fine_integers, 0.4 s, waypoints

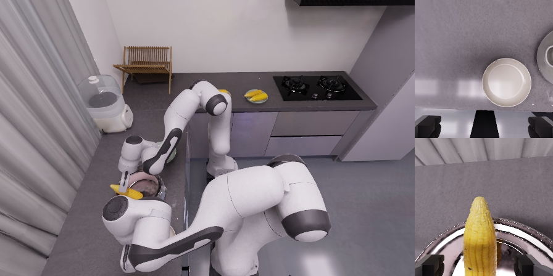R 508 -25 185, 37 25 -89, 14 -97 -22, 63. L 333 303 323, 2 2 -100, 1 -100 -2, 78. Camera 95 530 1119, -2 -68 -74, -100 3 0
50798,-2497,18514,-28370,-1385,-5773,6316,33282,30346,32337,-31189,-182,-349,7800

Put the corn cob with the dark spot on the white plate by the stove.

52781,-1152,14148,-28473,-1345,-5698,6394,33282,30346,32337,-31189,-181,-348,7800
